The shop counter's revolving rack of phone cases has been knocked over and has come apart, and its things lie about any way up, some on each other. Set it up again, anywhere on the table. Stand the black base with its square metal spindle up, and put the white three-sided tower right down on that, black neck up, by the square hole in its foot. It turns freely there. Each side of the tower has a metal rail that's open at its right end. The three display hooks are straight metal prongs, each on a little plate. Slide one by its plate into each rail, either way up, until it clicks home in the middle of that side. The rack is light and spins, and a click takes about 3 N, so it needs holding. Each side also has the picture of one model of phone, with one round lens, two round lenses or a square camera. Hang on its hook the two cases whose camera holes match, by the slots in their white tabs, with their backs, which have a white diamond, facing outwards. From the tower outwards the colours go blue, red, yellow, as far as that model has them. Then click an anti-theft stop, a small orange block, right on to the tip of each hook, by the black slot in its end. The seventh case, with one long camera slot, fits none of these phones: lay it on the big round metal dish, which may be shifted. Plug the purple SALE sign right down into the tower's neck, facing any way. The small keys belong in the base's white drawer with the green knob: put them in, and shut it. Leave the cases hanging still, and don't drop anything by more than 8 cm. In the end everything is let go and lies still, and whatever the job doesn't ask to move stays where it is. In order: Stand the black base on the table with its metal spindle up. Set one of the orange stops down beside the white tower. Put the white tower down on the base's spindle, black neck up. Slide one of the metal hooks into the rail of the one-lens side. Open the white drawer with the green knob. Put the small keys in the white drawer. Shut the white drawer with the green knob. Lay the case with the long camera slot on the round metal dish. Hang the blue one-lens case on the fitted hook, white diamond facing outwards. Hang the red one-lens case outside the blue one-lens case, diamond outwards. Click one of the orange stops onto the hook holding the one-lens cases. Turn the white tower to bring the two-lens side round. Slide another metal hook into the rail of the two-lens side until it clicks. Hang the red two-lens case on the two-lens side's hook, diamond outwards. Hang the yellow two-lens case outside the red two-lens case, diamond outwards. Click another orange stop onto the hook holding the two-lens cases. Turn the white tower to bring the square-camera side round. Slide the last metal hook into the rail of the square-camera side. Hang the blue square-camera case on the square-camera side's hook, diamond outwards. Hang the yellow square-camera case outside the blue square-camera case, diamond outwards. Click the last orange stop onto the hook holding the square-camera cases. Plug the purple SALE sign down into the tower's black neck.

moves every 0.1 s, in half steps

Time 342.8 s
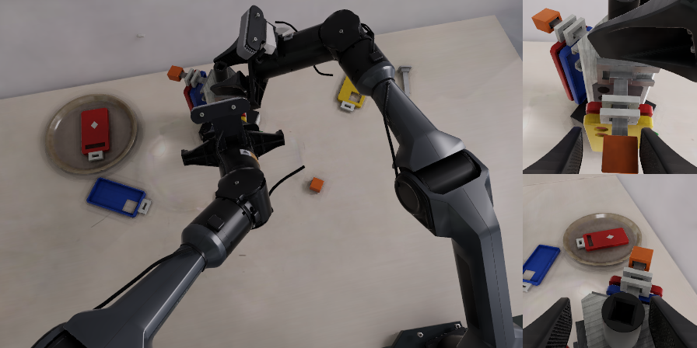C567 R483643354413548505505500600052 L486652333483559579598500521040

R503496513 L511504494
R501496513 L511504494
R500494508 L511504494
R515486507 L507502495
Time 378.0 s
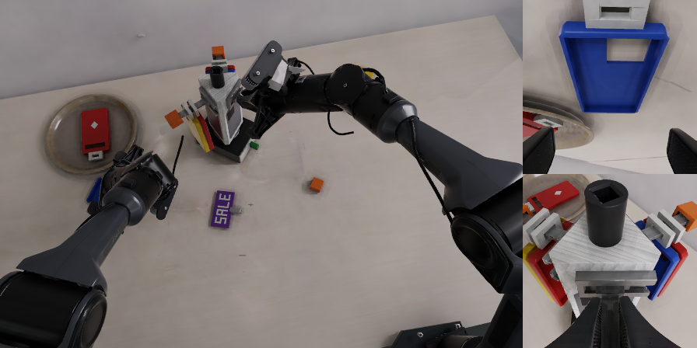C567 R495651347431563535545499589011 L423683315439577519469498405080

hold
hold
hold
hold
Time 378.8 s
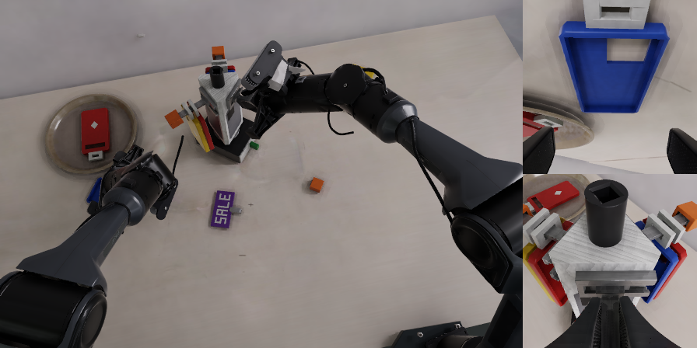C567 R495651347431563535545499589011 L423683315439577519469498405080

hold
hold
hold
hold
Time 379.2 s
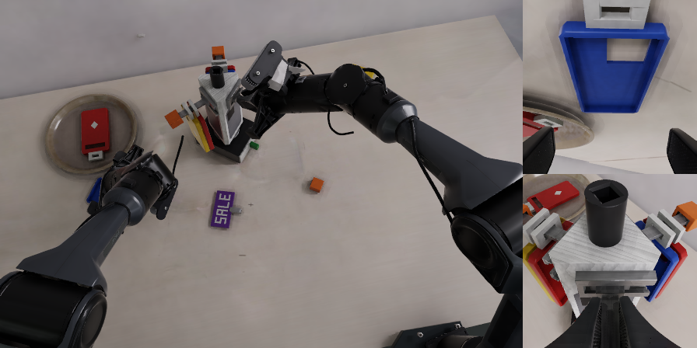C567 R495651347431563535545499589011 L423683315439577519469498405080

hold
hold
hold
hold
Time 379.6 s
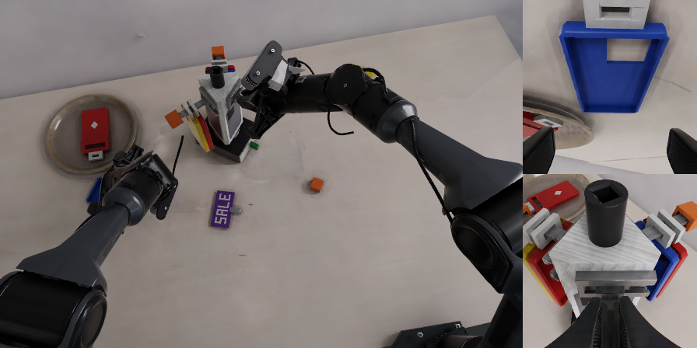C567 R495651347431563535545499589011 L423683315439577519469498405080

hold
hold
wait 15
R500500500500500500522 L489512502
R500500500500500500522 L478526506
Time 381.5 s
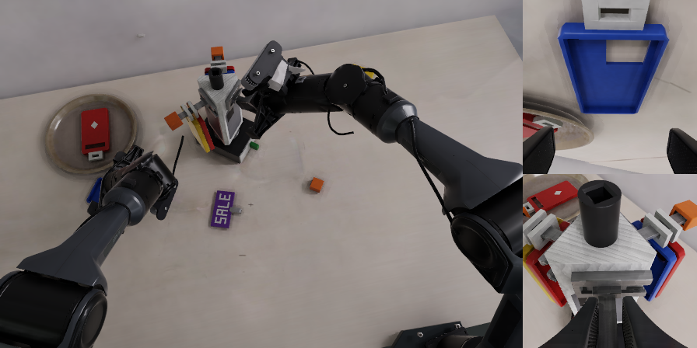C567 R495652347431563536545499589023 L423684315439577518469498405080

R509494498500500500516 L476532509
R516486491 L471534510
R523478486 L471530510
R526472483 L475526511
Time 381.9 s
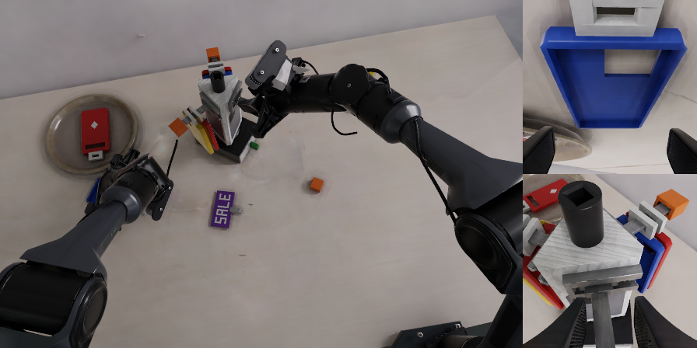C567 R497652348432564536547499588032 L420689316439577518469497405080

R518474481 L482520508
R515478479 L487516505
R513482478 L491510506
R515482479 L491510506
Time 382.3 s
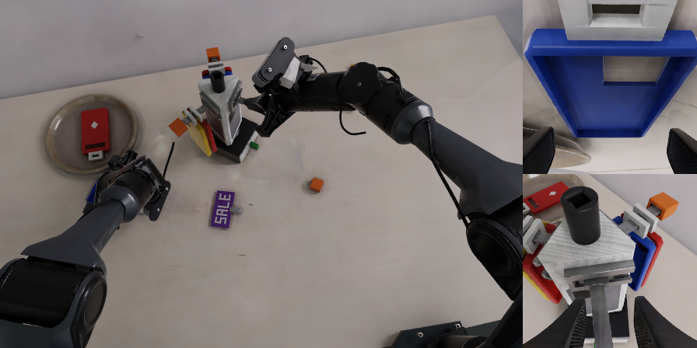C567 R500649347432563538547499588032 L418691316438577518469497405080

R515480479 L489510506
R515480479 L488510508
R513480478 L488510508
R508486479 L492506507
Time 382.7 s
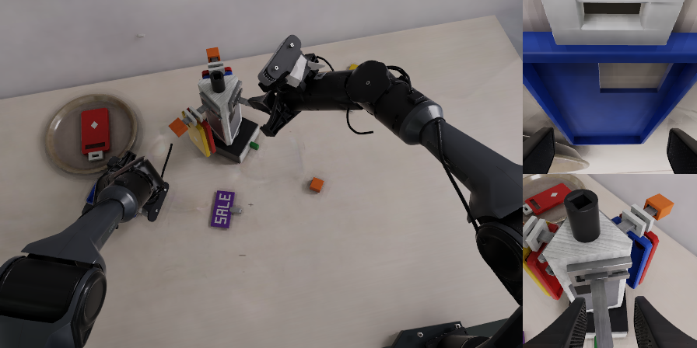C567 R501647346432563538548499588032 L416693316438577517469497405080

R506490481 L494502507
R504492482 L496500507
R503492484 L496500507
R503492484 L497500505
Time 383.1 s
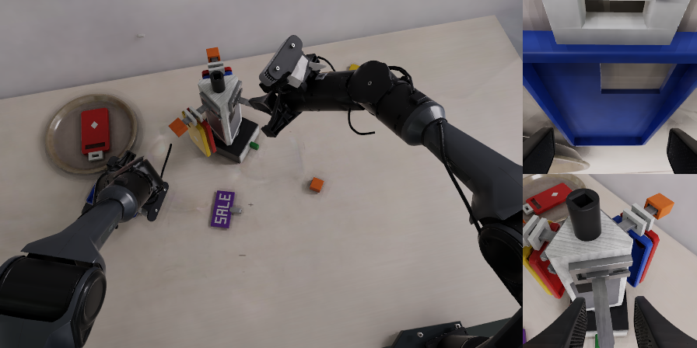C567 R502646345432563537547499588032 L416693317439577518469497405080

R503492486 L497500505
R502494488
R502496492
R501500496
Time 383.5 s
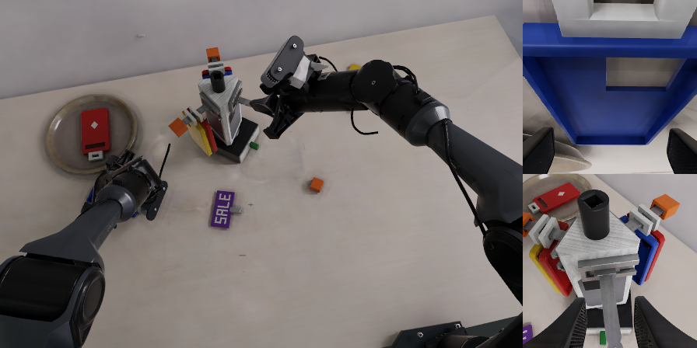C567 R502645344431563536546500589032 L416693317439577519469498405080

hold
hold
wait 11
R500500500500500500540 L500500500500500498460
R500500500500500500540 L500500500500500498460
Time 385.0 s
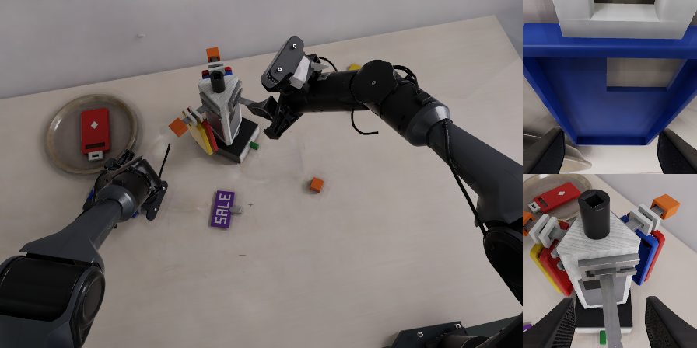C567 R502645344431563536545499589057 L416693317439577519469498405062

R500500500500500500532 L500500500500500500460
R500500500500500500513 L500500498500500500460
L500500498500500500460
L500500498500500500460
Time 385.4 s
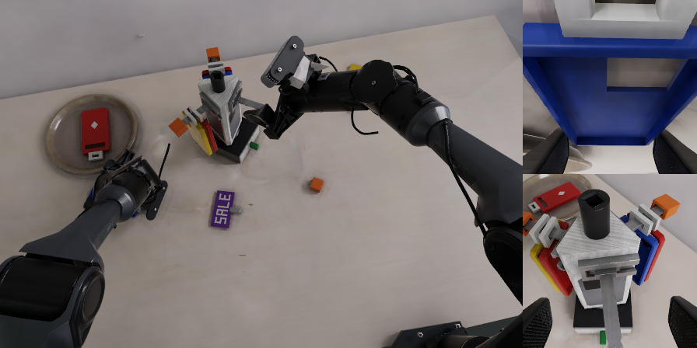C567 R502645344431563536545499589079 L416693317439577519469499405059

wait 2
R511502496503504495500 L500486498
R520502492506508491500 L500470498
R541498490513516486500 L501450496
R553492491518522483500 L499434494
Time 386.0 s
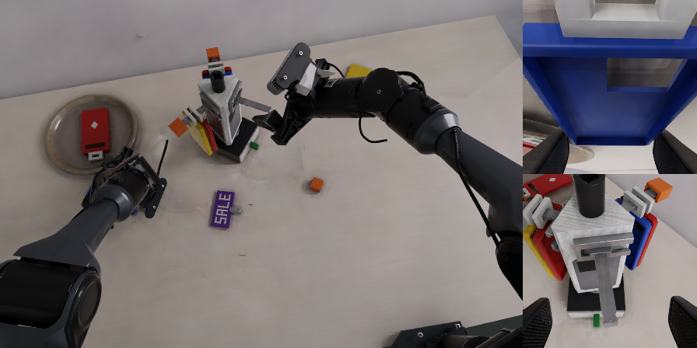C567 R508646342437566540549493587079 L416689318440577520468500405059

R566482487528526481500 L510422490498500498490
R571476484535526481500 L523416486500500492490
R547478489527518487500 L522440490500500492490
R535472491528514494500 L540452484501502486490
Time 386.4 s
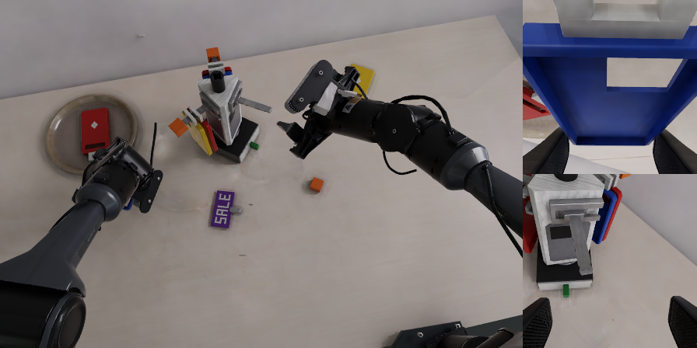C567 R518644338450566556556475579079 L418678317443579520469502405059

R531466488531510496500 L558456477503504478490
R534462485535510497500 L573454472503506474490
R526456481537504499500 L582456470504508470490
R517452475538500504500 L586462469505508468490
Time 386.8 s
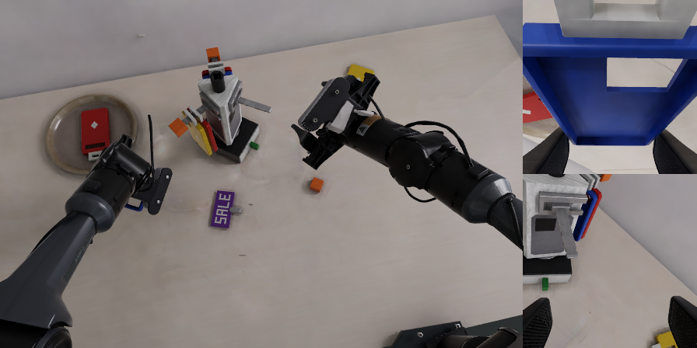C567 R524640335454557568558461571079 L428671313454586523469509405059

R510448471538498504500 L588464467505508466490
R504460482527498506500 L564476477503506476490
R496460479527494510500 L564476479505508477490
R490458467529488510500 L571474474506508473490
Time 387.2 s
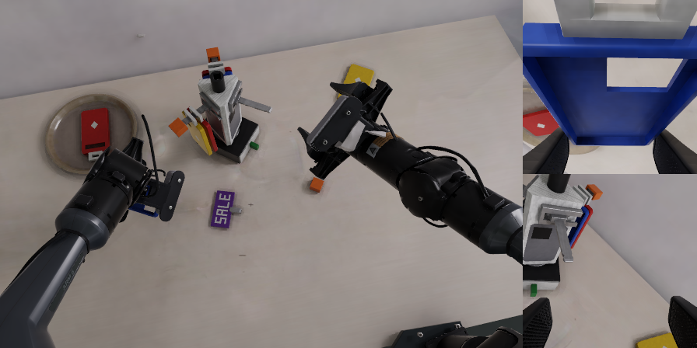C567 R526635331454547575558452566079 L437667309466590526469515406059

R487454456530484512500 L584468470507510469490
R476452448530478514500 L590464468509510465490
R471454443527476516500 L591464466509510465490
R467456440527474518500 L589464465509510465490
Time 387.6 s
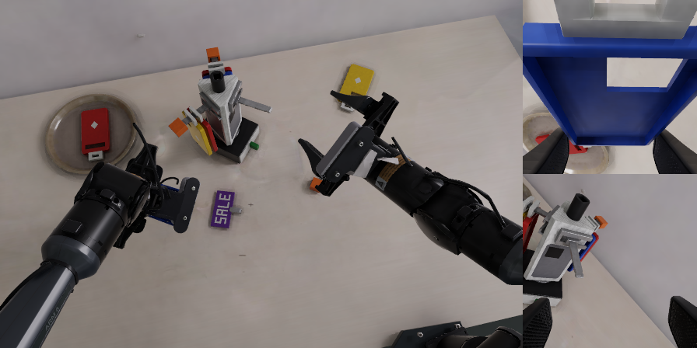C567 R525630323443532576553444563079 L451661303485594531470526408059

R463460433523472519500 L587462463509510465490
R462464427521470519500 L585460463509510465490
R463466425517468518500 L583460462509508465490
R461472420515466517500 L581458462509508465490
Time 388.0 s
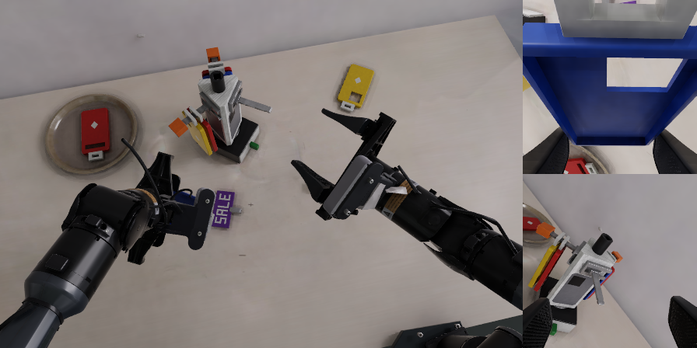C567 R520626312430520569547440565079 L463655297503593536472535411059

R460476416513464517500 L582456460510508463490
R462478417511464517500 L578454459510508463490
R465482413507464516500 L576452457510508463490
R466484409505462515500 L575450454510508463490
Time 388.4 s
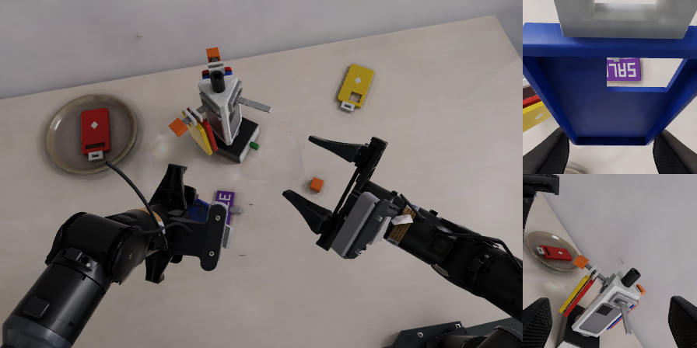C567 R516625302420513558539439569079 L473649291519590540477543413059

R468488410503462513500 L570452457509506465490
R472490406501462513500 L569448455510506463490
R474494407498462512500 L565448454510506463490
R478494412498464512500 L558450457509506465490
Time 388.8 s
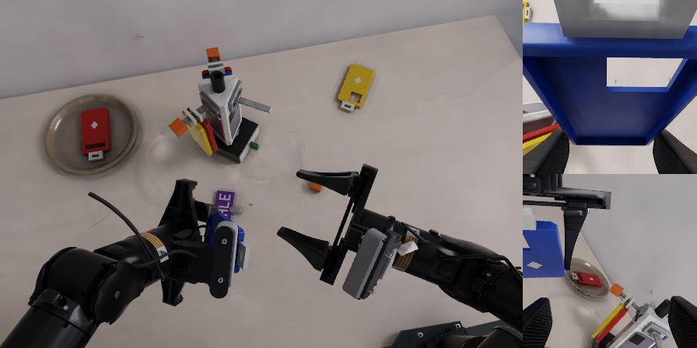C567 R512625287409509540527440575079 L484641283539582543485552416059

R483494435496472509500 L543462470507504475490
R487494444496476507500 L528476485505502487490
R490494449496478507500 L516488493504502493490
R492496449497480505500 L511492496
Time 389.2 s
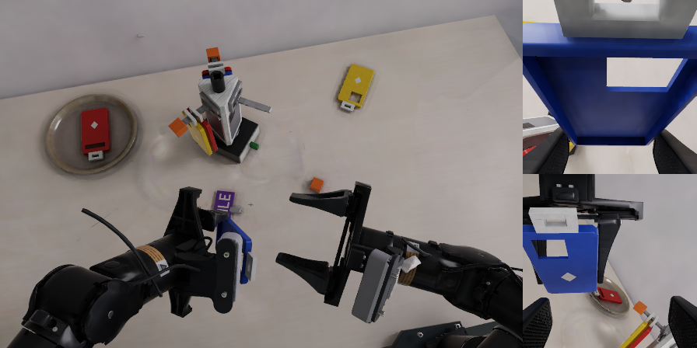C567 R511625279405507529519441578079 L487638280544578544487554417059

R493496454497482505500 L509492498
R494496460495484505500 L508490500
R493496466495486505500 L508490500
R494494468495486505500 L508492500
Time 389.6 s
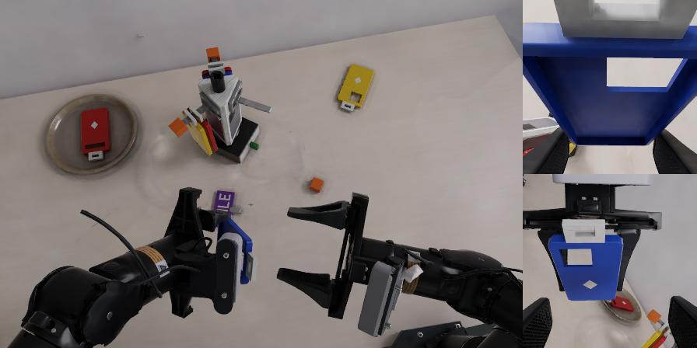C567 R510626275403507523515442580079 L488638280545577544488555417059

R494494468497486505500 L506494499
R494494468497486505500 L504496499
R495494473497488505500
R496494479497492505500
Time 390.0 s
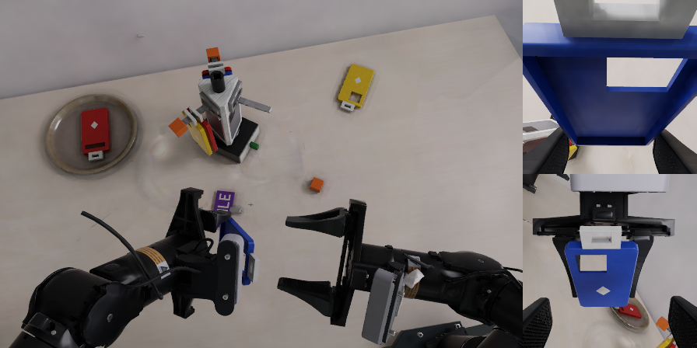C567 R510626272402507519512442581079 L489637280546577545488555417059

R495494483497494505500
R497494487497494505500
R496492489497496505500
R496492491497496505500
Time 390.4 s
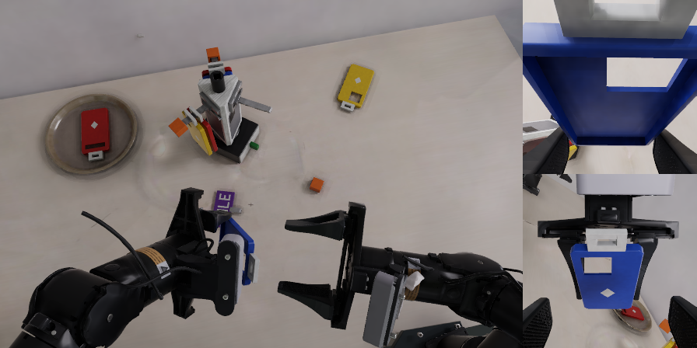C567 R510626271402507518511443581079 L489637280546577545488555417059

R496492491497496504500
R497492493
R499494496
R498496498
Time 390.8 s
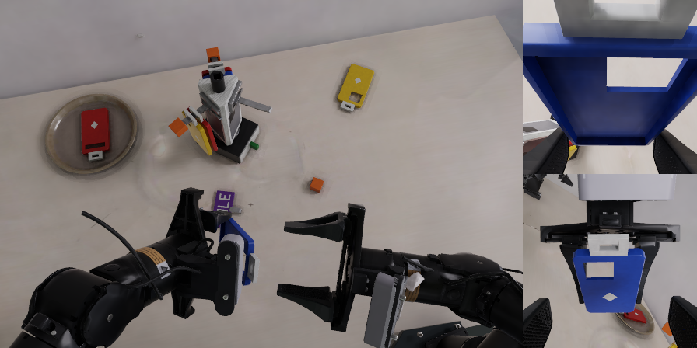C567 R509625270402506516510444582079 L489637280546577545488555417059

hold
hold
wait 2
R487498503
R473496505500502500500
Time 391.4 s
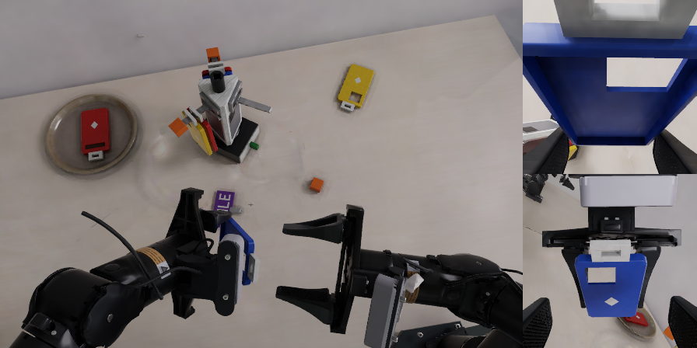C567 R508624269401504515510444582079 L489637280546577545488555417059

R463498509
R462508517500506498500
R474512517501506496500
R476512516501506496500
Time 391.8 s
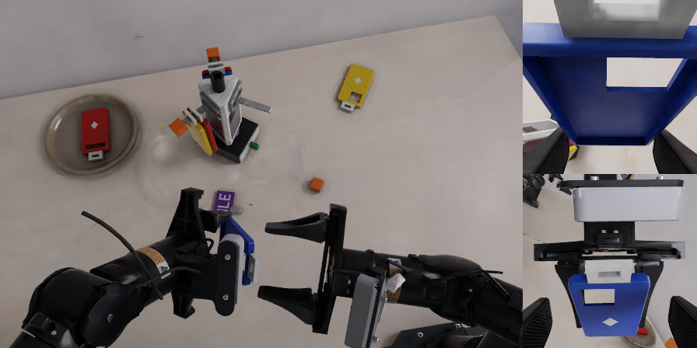C567 R503623270401503516511444582079 L489637280546577545488555417059

R477512512501504494500
R477512512501502494500
R485514511501502494500
R485514511
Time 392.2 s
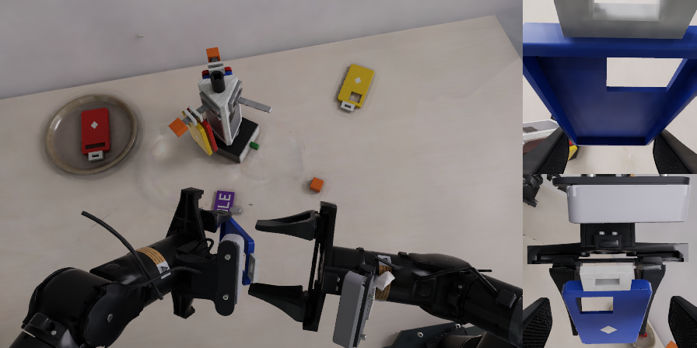C567 R500623270401503516512444582079 L489637280546577545488555418059

R483512511
R481512510
R481512510
R488514510
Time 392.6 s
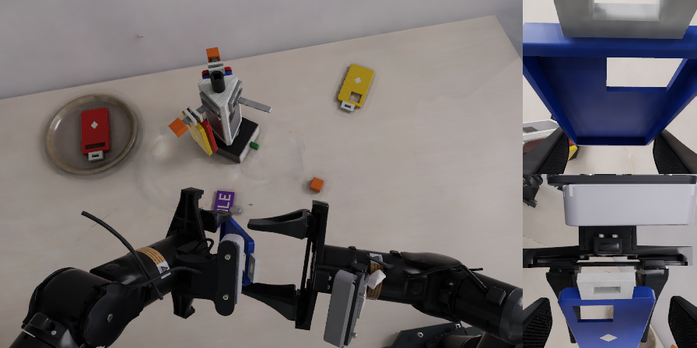C567 R498623271401503516512444582079 L489637280546577545488555418059

R492514509
R494514507
R496512507
R496512507
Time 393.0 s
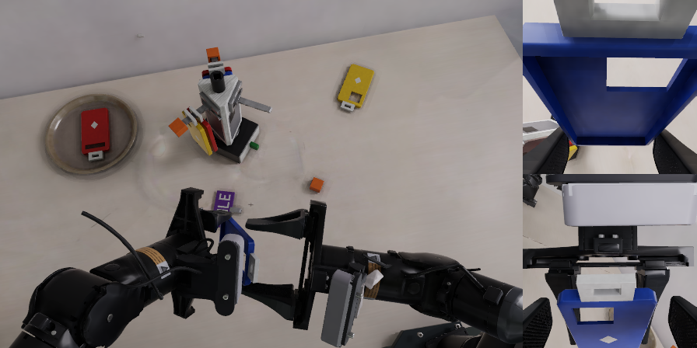C567 R497623271401503516512444582079 L489637280546577545488555418059

R496512507
R497510505
R499508504
R500504502
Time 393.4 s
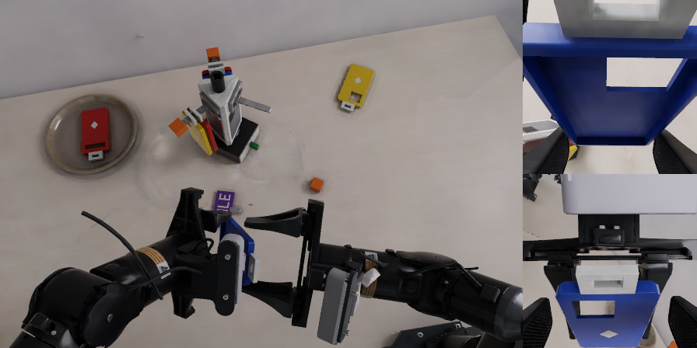C567 R497625272402505517511443582079 L489637280546577545488555417059

hold
hold
hold
R500500500500500500460
R500500500500500500460
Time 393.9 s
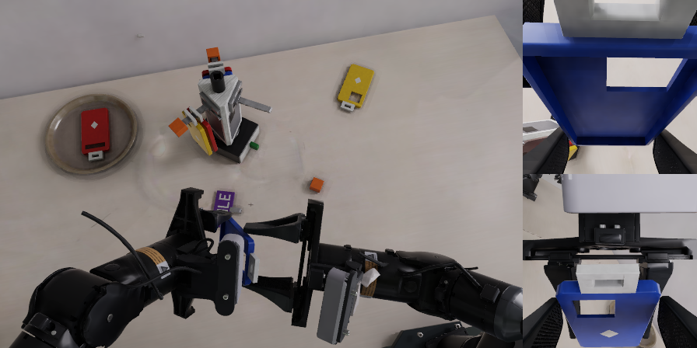C567 R497625272402505517511443582062 L489637280546577545488555418059

R500500500500500500460
R500500500500500500460
R500500500500500500460
R500500500500500502460
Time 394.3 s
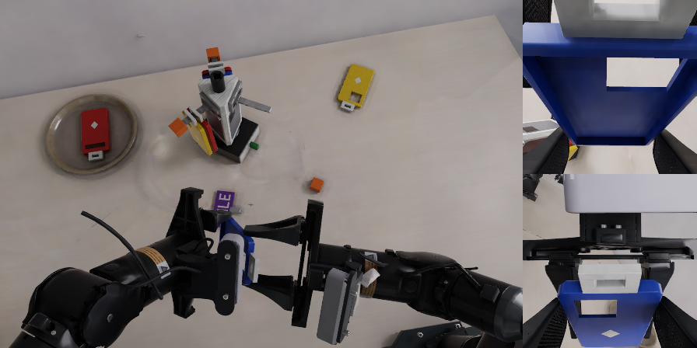C567 R497625272402505517511443582059 L489637280546577545488555418059

hold
hold
hold
hold
L500502500498500500522
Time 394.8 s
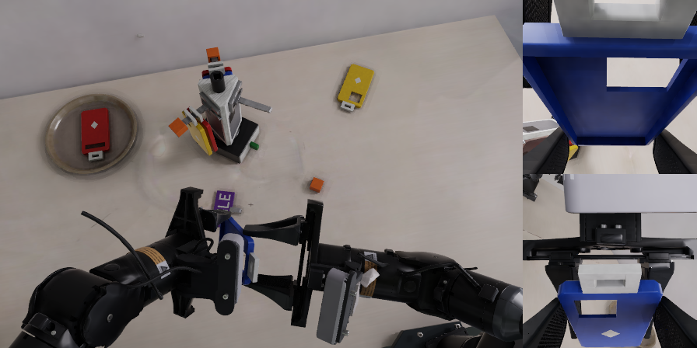C567 R497625272402505517511443581059 L489637280546577545488556418059

L500500500498500500522
L500500500500500500517
R501498496
R501498496 L498504500
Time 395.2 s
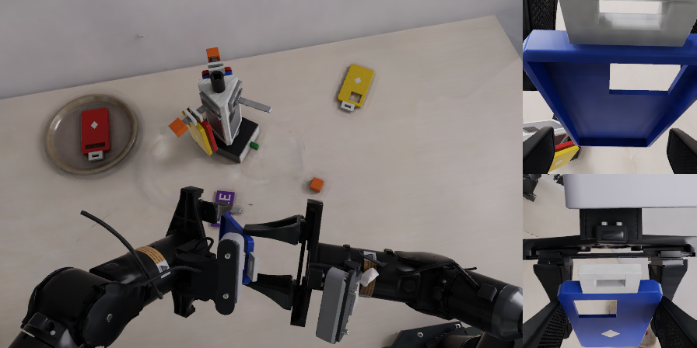C567 R497625272402505517512443582059 L489636280546576545488556418079

L498504500
L498504498
L493494494
L486484489
L479474481
L476466479
L470458475
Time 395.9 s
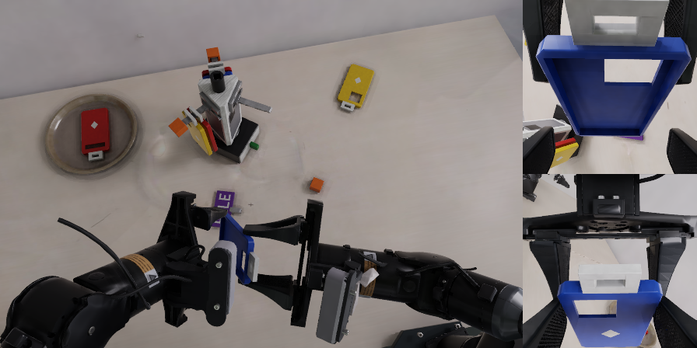C567 R497625272402505517512444582059 L487632277547576544488556418079

L467452473
R505510515495502495490 L475466483
R508522532488504491490 L485484493
R511534555480508488490 L492496500
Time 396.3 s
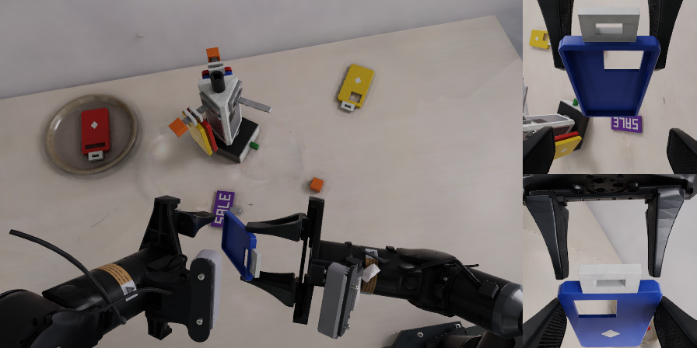C567 R498626273402506517511445583059 L484627274547576545488556418079

R511542574474510486490 L491498502
R509538565478508487490 L491498502
R510538568480508488490 L493498503
R514538572480510488490 L496498501
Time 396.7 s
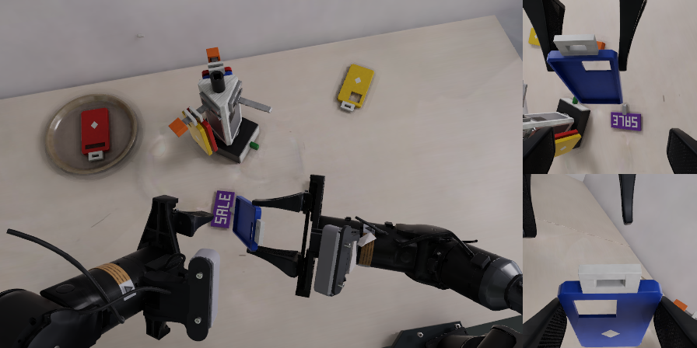C567 R500633285404516521512456589059 L483627274547576545488555418079

R516540581478512489490
R512530560483508492490
R516530561483508492490
R519532565483508492490
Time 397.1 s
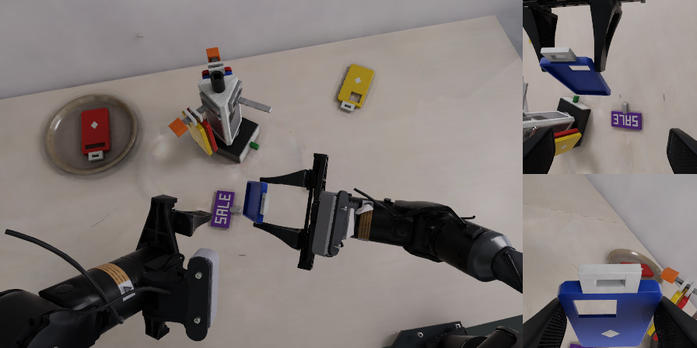C567 R502638293406522524515464592059 L483627274546576545488555418079

R523538578479510492490
R518530561485508493490
R520530559485508493490
R525534565485508493490
